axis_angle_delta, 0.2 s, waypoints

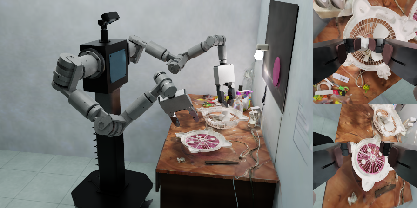R 540 -35 140, 16 64 -75, 93 16 33, 101. L 724 328 128, 19 -14 -97, -57 -82 0, 21. Camera 947 -1678 862, -32 88 -34, 94 34 0

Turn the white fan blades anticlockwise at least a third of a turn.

right position: 5.7 8.8 0.9; rotation: 0.66 0.08 -0.75 10.0
left position: -0.2 0.1 -0.2; rotation: 0.54 0.84 -0.02 0.3; gripper: 2.1
